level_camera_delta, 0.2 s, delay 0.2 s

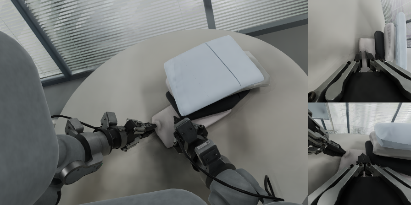R -140 696 522, -40 25 88, 90 -9 43, 0. L -205 711 512, 54 64 55, 62 -74 26, 10. Camera 733, -22 74 63, 96 28 0

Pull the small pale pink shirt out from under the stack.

R500500500500500500500 L455500471500500500490
